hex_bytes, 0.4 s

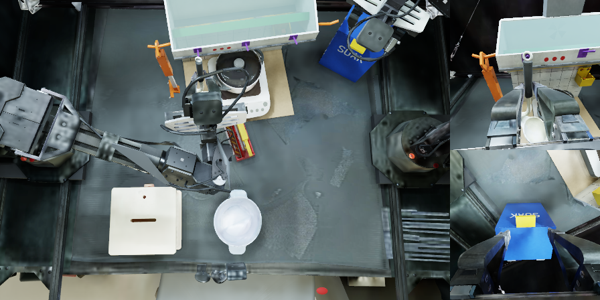R 313 657 390, -4 100 -4, -86 -1 51, 55. L -46 611 271, -13 13 98, 99 2 13, 9. Camera 870, 0 98 20, 100 0 0

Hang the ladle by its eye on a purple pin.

80080080080080080020B7C780086981A802820FFF
